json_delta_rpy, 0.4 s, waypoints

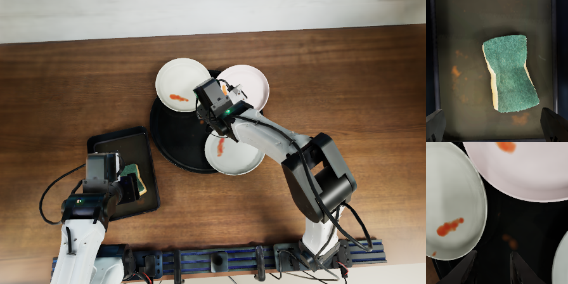R 416 0 87, 53 15 -83, -61 -62 -50, 25. L 199 255 101, 38 8 -92, 17 -99 -1, 75. Camera -4 13 929, 36 -2 -93, -5 -100 0

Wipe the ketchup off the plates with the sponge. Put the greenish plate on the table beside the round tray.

{"right": {"position": {"x": 19.1, "y": 13.7, "z": -4.6}, "rotation": {"roll": 4.0, "pitch": 1.6, "yaw": -2.5}, "grip": 0.26}, "left": {"position": {"x": 7.4, "y": 1.7, "z": 0.7}, "rotation": {"roll": -0.1, "pitch": -1.3, "yaw": 1.0}, "grip": 0.79}}
